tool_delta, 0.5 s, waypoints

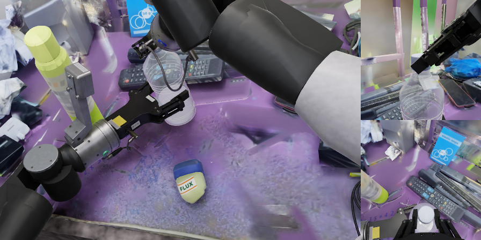R -147 540 564, -34 74 58, 86 -1 52, 29. L -143 654 557, 74 12 66, 67 -10 -73, 61. Camera 731, -15 79 59, 98 19 0

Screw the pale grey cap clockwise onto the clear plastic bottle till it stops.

R499495501459500537471 L500500500500500500460
